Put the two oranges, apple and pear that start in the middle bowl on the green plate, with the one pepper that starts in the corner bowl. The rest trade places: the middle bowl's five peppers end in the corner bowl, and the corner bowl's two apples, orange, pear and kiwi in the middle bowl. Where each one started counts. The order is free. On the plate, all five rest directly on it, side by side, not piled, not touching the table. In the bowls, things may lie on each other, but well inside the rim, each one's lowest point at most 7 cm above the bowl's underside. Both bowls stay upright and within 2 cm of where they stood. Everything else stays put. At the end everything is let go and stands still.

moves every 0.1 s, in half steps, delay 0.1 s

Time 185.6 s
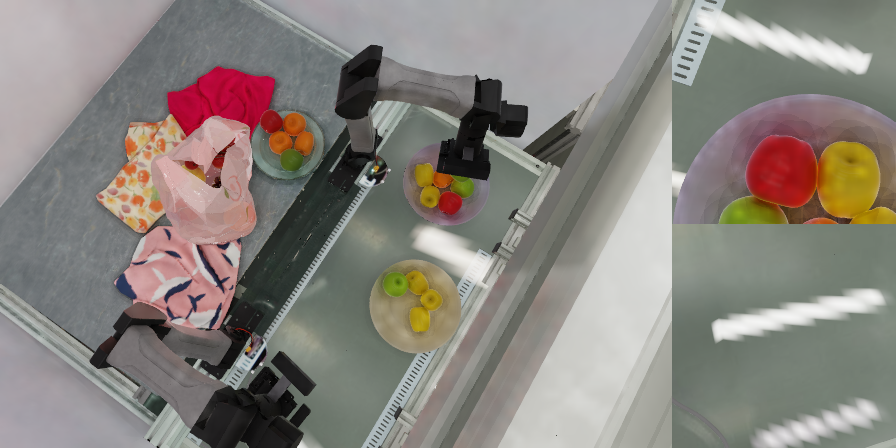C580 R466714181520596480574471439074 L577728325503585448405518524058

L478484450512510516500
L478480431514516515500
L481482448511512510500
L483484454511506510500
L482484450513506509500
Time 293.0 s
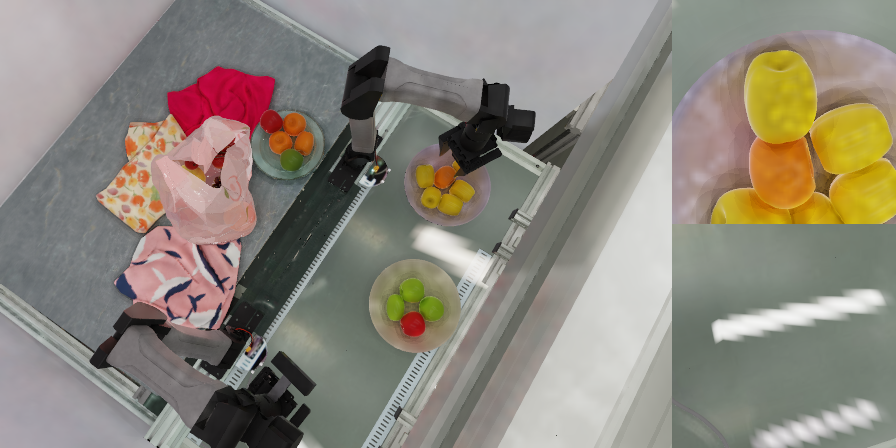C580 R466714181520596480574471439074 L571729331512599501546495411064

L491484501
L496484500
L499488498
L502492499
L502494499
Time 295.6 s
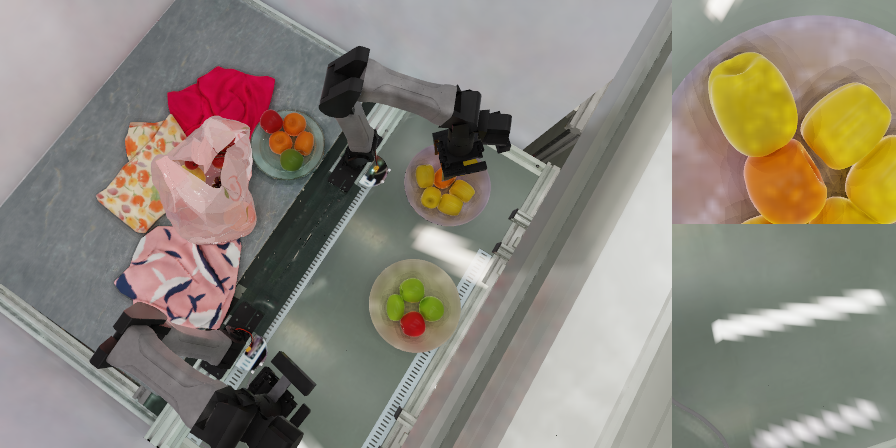C580 R466714181520596480574471439074 L568738333527596496512492401074

L540592489504520495500
L531574490503514498500
L525568491501512497500
L523560492500510496500
L519560493501510497500
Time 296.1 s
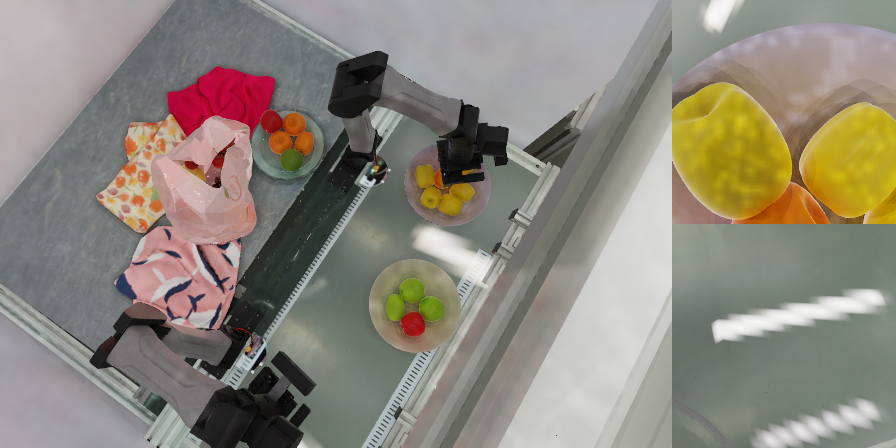C580 R466714181520596480574471439074 L573749332529596495504493400074

L513560494501506502500
L512554492500504500500
L509552492500502500500
L505548492
L504532500502502499500
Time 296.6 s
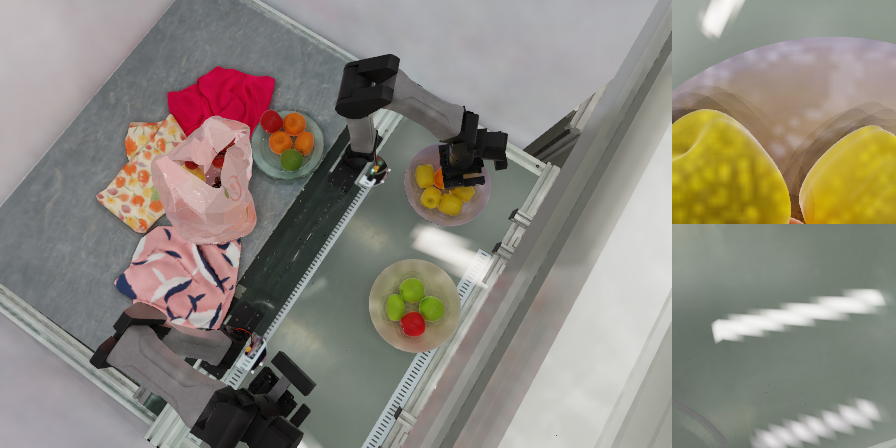C580 R466714181520596480574471439074 L576755332530595494504493400074

L505516504503502498500
L503514505
L500514504
L500514504
L500514504
L500514504
L500514504
L500514504
L499514503
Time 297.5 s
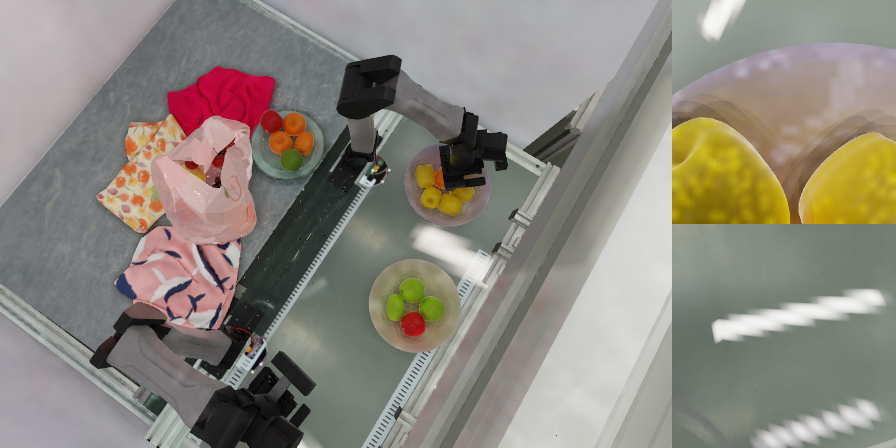C580 R466714181520596480574471439074 L577756332531595494504493400074

L498512504
L499510503
L499508503
L498508504
L497508502
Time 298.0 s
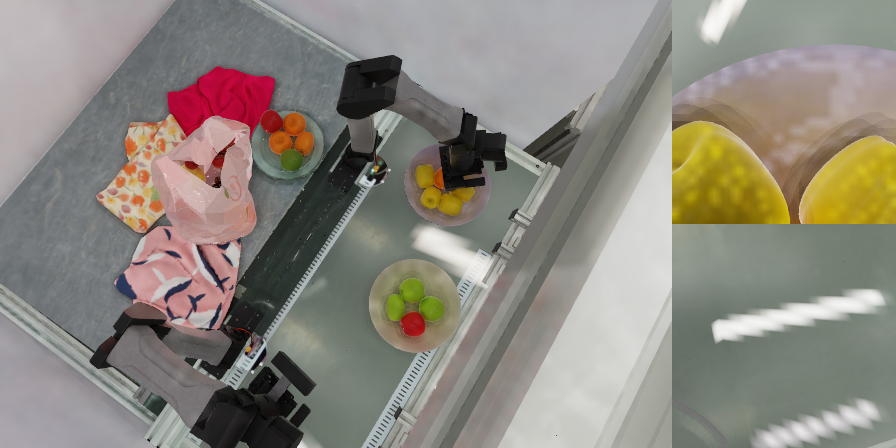C580 R466714181520596480574471439074 L577756332532595494504492400074

L495508503
L495508503
L495508503
L497508502
L497508502
L498506504
L498506504
L497506502502500503494
L497506502502500503494
L497504502502500503488
L497504502502500503488
L494476506504502500488
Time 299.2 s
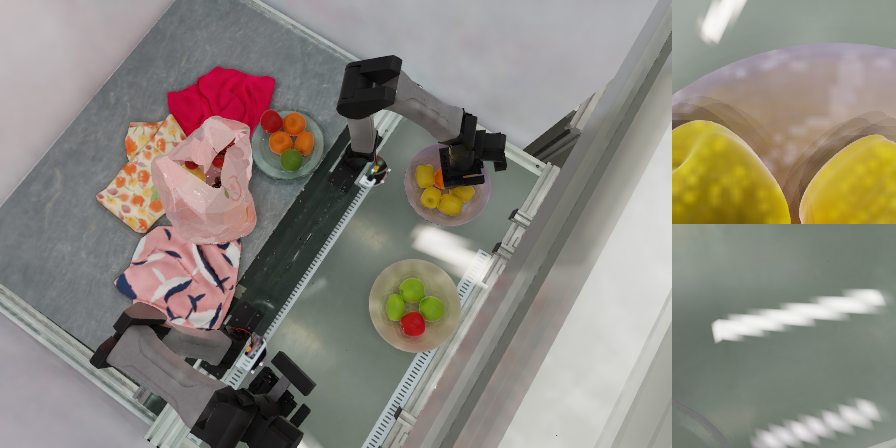C580 R466714181520596480574471439074 L577756332532595494503492400061

L491452508506504498488
L484422512506502498494
L482398516505500497488
L475380490496496498494
L462374467488494503494
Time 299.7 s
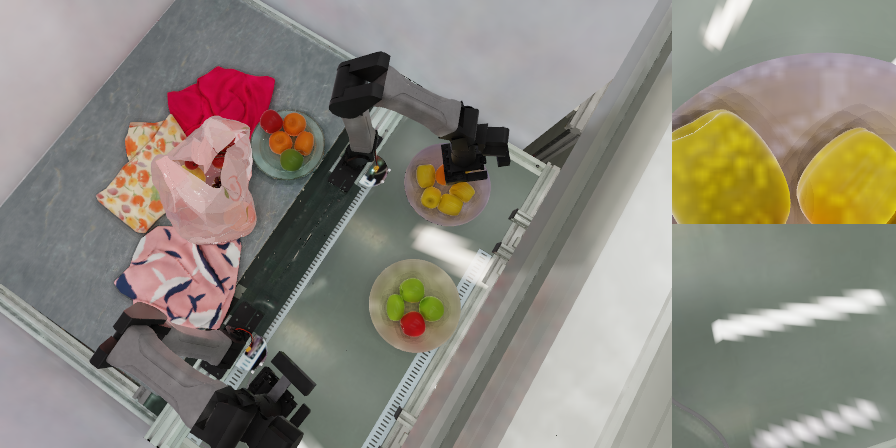C580 R466714181520596480574471439074 L576747332535594495503493400058

L457406440486486516494
L457436421484480524504
L459466420486476530500
L463478419489470531500
L467474419491466527500
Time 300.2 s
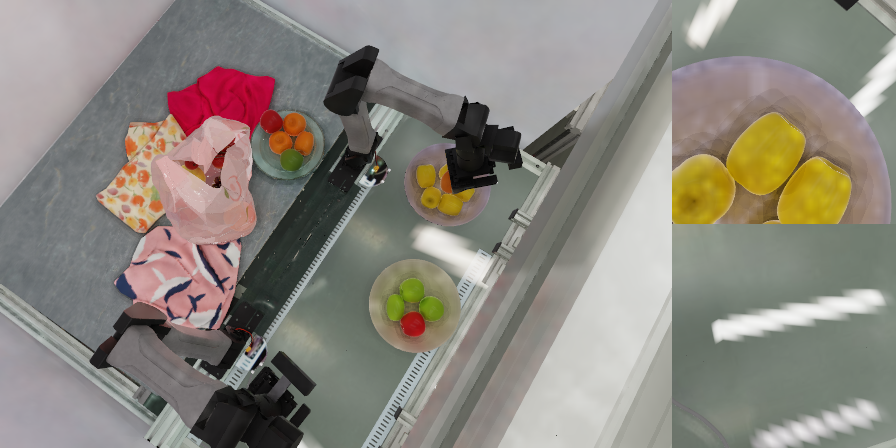C580 R466714181520596480574471439074 L574732320533594490508487401058

L472468423492466521500
L476464425493466519500
L476466425493464519500
L474468422493466519500
L473468420495466518500
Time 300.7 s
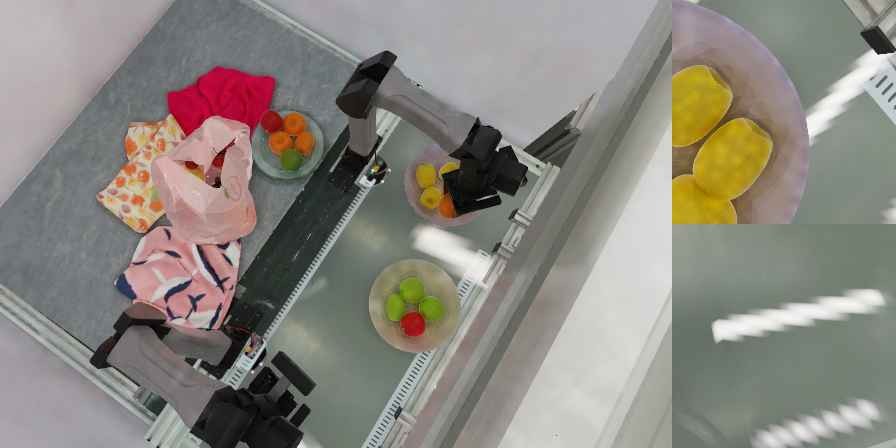C580 R466714181520596480574471439074 L570727301524596487524481405058

L471468421495466518500
L472470423497466518500
L469470425497468518500
L469472425499468517500
L466472427499468517500
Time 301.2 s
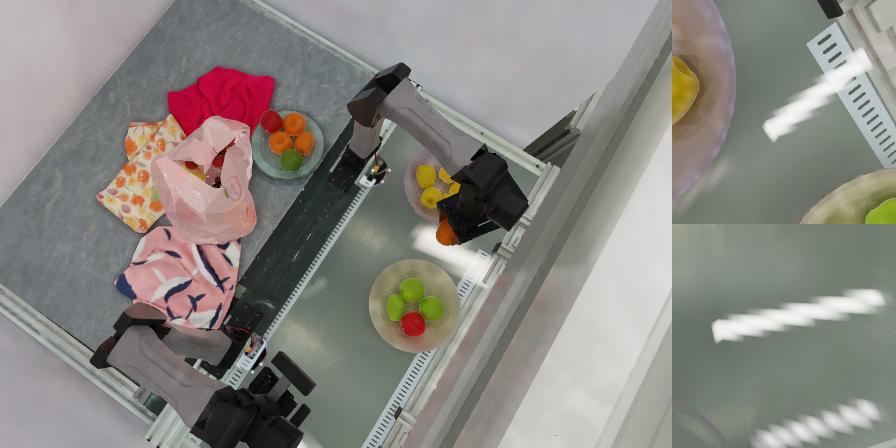C580 R466714181520596480574471439074 L566722285520597485536478409058

L463474426502468518500
L461476428502468518500
L459478429504470517500
L454482432504470517500
L454484439505470516500
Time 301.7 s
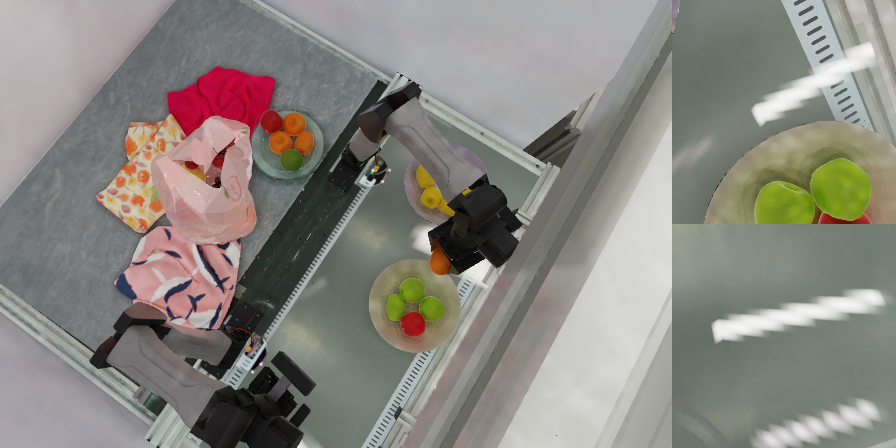C580 R466714181520596480574471439074 L560718268514598484549479415058

L456488450506472513500
L467492467508476512500
L471494476506478510500
L477496482508480509500
L478496483507484507500
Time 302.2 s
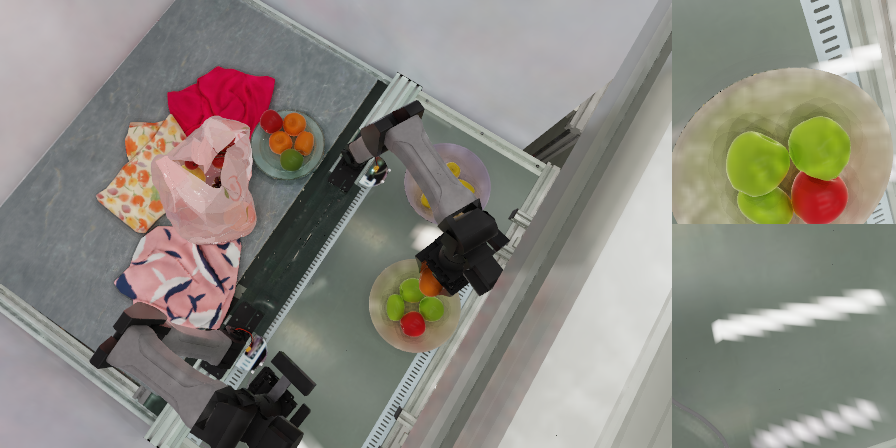C580 R466714181520596480574471439074 L553716257511598484559481421058

L479496485507486507500
L481498488506488506500
L483498492506488506500
L483498492508490505500
L488492496502492503500
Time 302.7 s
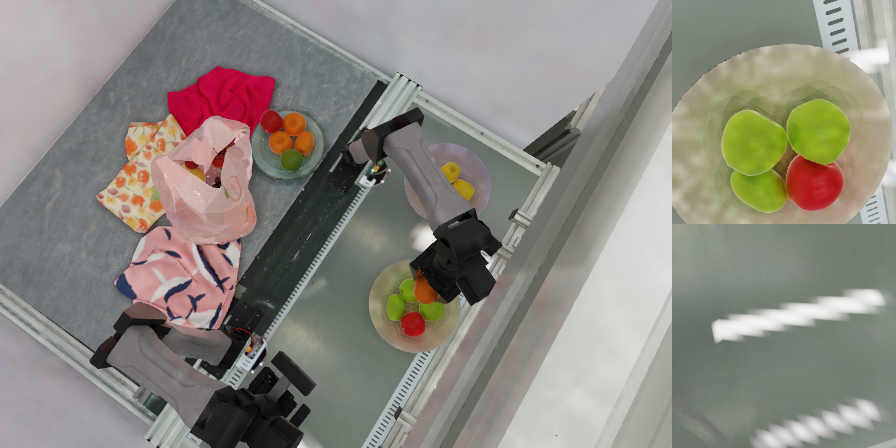C580 R466714181520596480574471439074 L550715253509598485563482424058

L492488498499496503500
L495490503
L495490503
L495490503
L495490503
L495490503
L495490503
L498490504
L498490504
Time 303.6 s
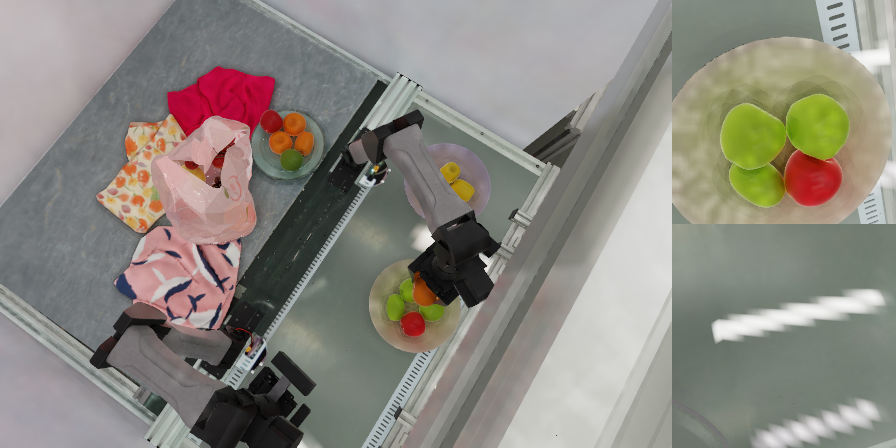C580 R466714181520596480574471439074 L549715253509598485564483425058

L498494504
L498498504
L498498504
L498498504
L498498504
L498498504
L498498504
hold
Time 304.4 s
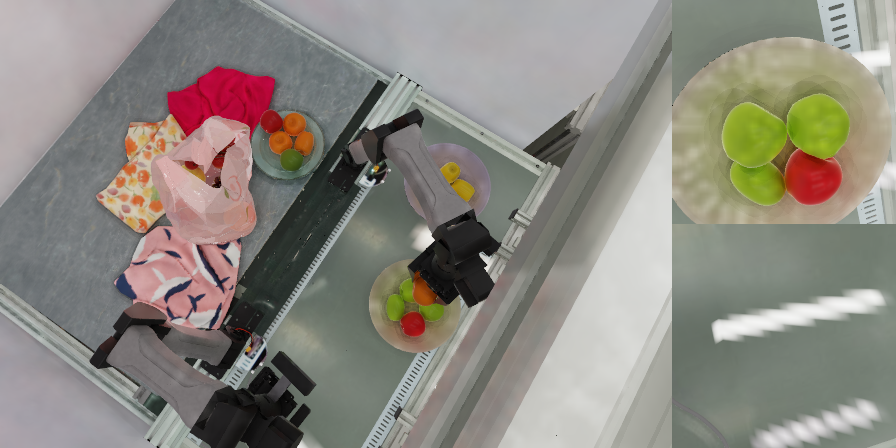C580 R466714181520596480574471439074 L549714253509599485565483426058

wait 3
L517520501504498502500
L536544501509498504500
L545560500512496504500
L557580504516496506500
L560588509517498508500
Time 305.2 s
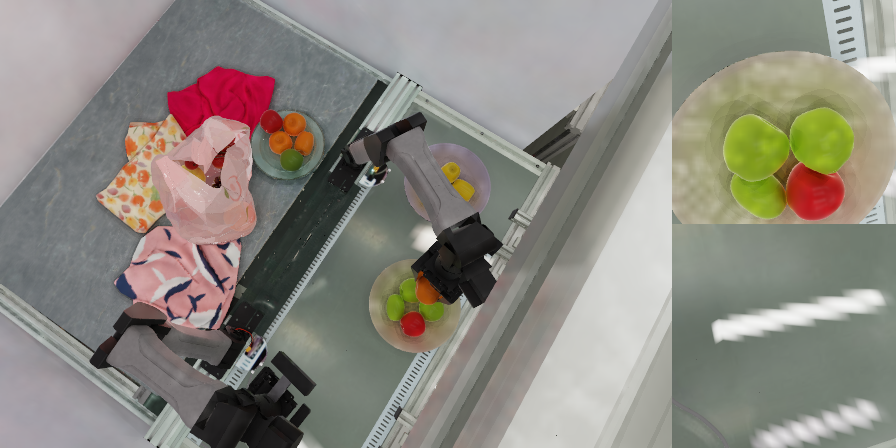C580 R466714181520596480574471439074 L552718254507599489567487427058

L562590512517500508500
L545574507513502506500
L538580507512502504500
L536586508512504504500
L542600514513502506500
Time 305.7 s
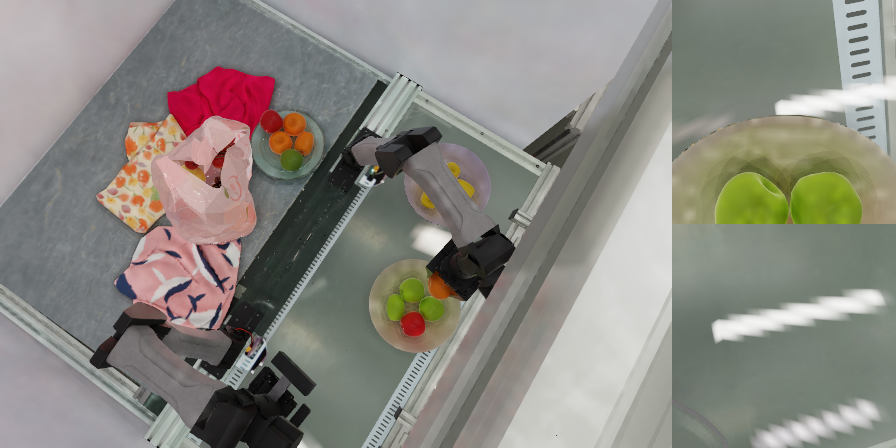C580 R466714181520596480574471439074 L561728257503600498571497430058

L536588508510504505500
L527588504508504502500
L515580498504506500500
L510580496502506499500
L511566495
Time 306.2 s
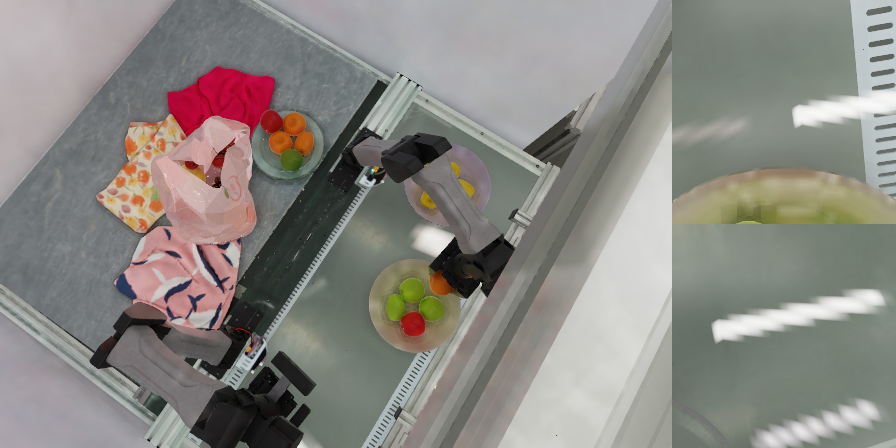C580 R466714181520596480574471439074 L565740259499600504572504431058

L513562494
L512556492
L510558496
L508558497
L508550497
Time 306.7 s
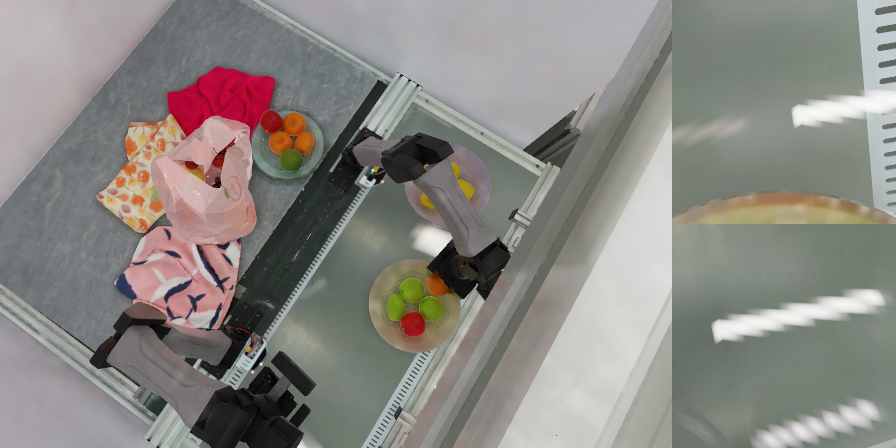C580 R466714181520596480574471439074 L565746259499600504572503431058

L505534497
L500520496500504500500
L499520498
L499520498
L501520497
L501522497
L501520497
L501520497
L501520497
L501522497
L501520497
L501520497
L499520498
L501520497
L499520498
L501520497500504500517
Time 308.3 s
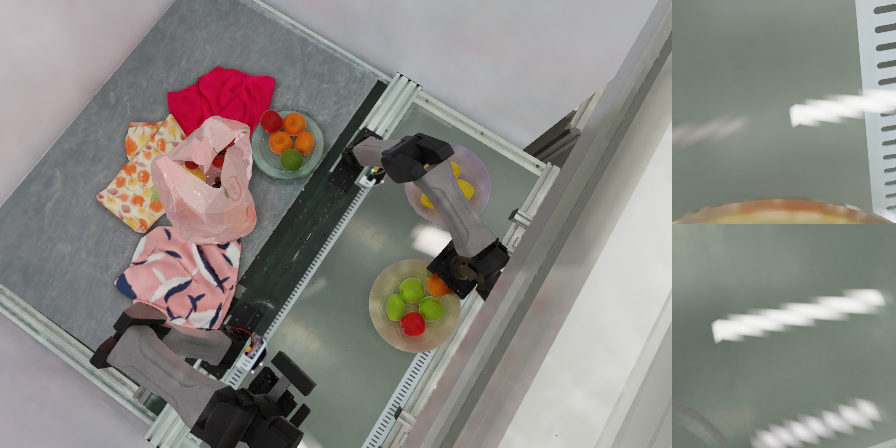C580 R466714181520596480574471439074 L565747258500600503572502431058

L501518497500504500517
L498506501504506502512
L497494502505506504500
L494448502499506503500
L491408501494506502500
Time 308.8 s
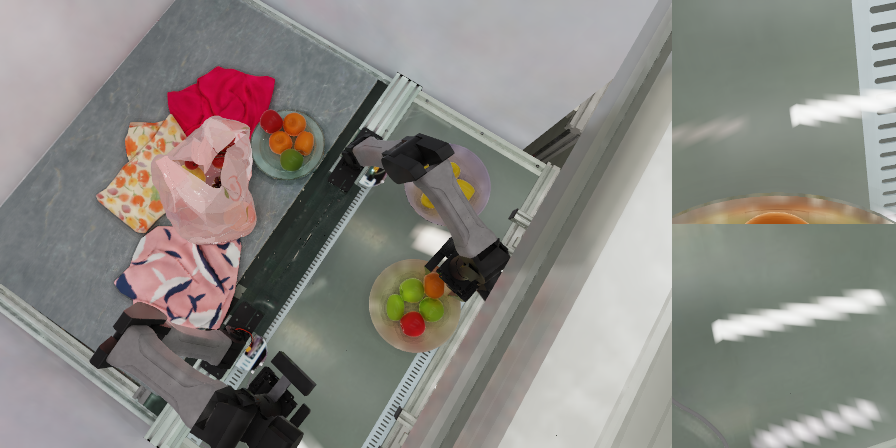C580 R466714181520596480574471439074 L566745258500600503572502430074

L479386501492504498500
L468376502488502496500
L438386492489500493500
L416394480488500489500
L408414471488498489500
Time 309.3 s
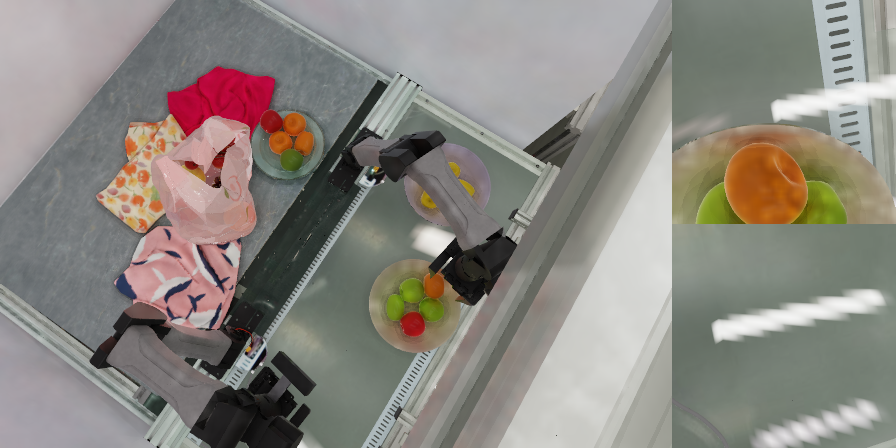C580 R466714181520596480574471439074 L563727254505600496570494429074

L416432473489496490500
L439448482490492492500
L470462493494490494500
L477464498493492493500
L477462498491494494500
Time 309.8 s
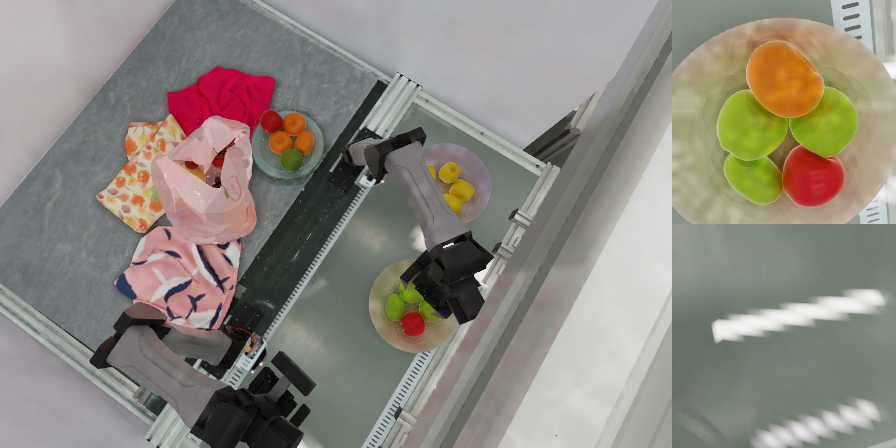C580 R466714181520596480574471439074 L547718247508599490569487429074

L473462498491496494500
L472462497491496494500
L478464500492496495500
L489468502492496495500
L498478504495496496500
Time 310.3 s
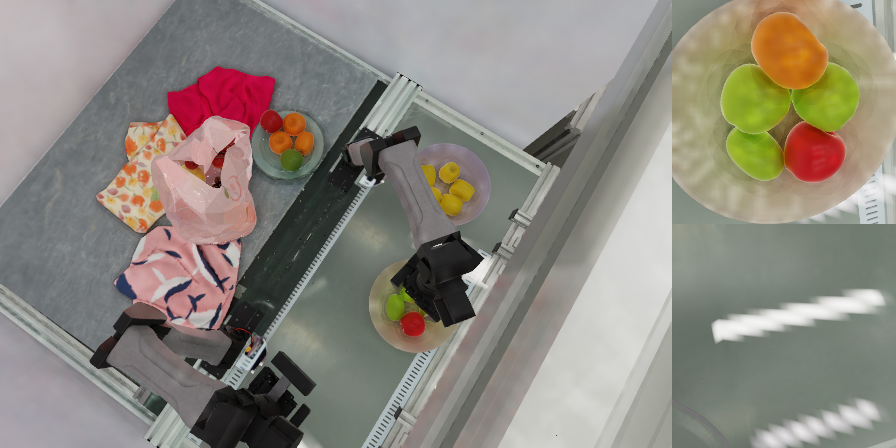C580 R466714181520596480574471439074 L542715245509599487570485430074

L500486504
L501492502496500498500
L502498499
L502498499497500499500
hold
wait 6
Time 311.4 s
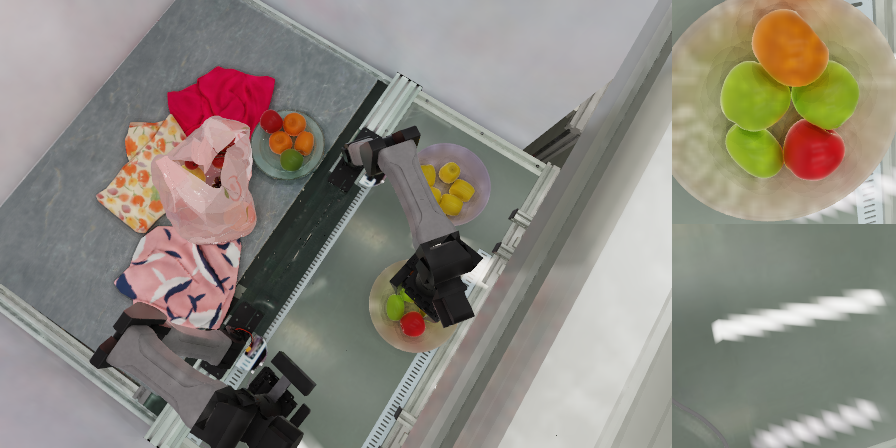C580 R466714181520596480574471439074 L542715245509599487570485430074

L502496499
L502494499
L500494500
L500496500
hold
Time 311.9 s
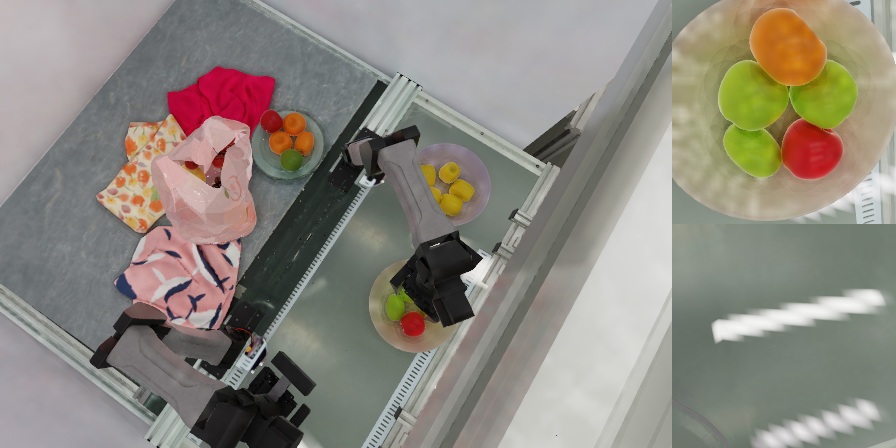C580 R466714181520596480574471439074 L542715245509599486570484431074

hold
hold
hold
hold
hold
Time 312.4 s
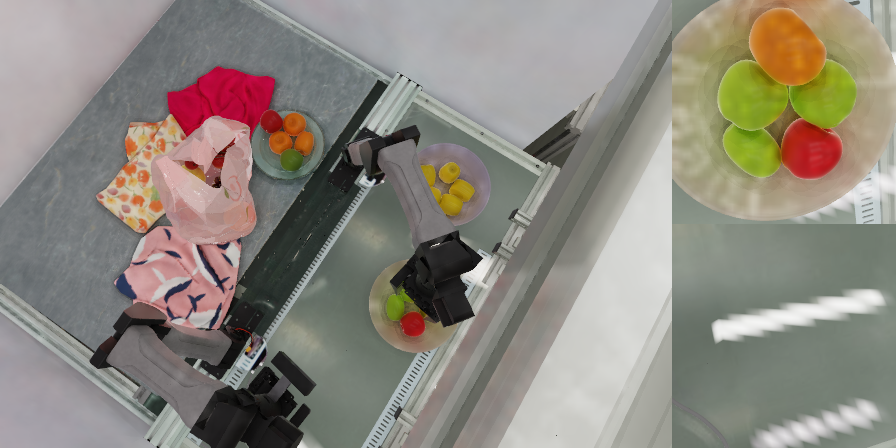C580 R466714181520596480574471439074 L542715245509599486570484431074

done
